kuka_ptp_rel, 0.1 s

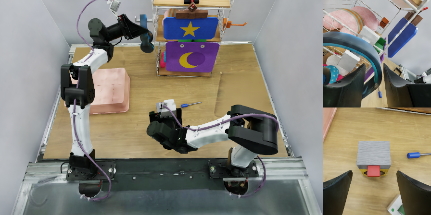R joints 74 93 37 17 62 36, 226 -18 89, 94 11 -31, 12 -99 0, 80. L joints -9 134 108 54 64 -62, 535 60 304, 26 -94 21, -80 -9 59, 31. Camera -167 -19 861, 49 2 -87, -1 -100 -2

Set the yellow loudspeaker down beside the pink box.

R: GRIP(80.3)
L: PTP_REL {A1 0.00, A2 -0.01, A3 0.07, A4 -0.08, A5 0.00, A6 0.00}
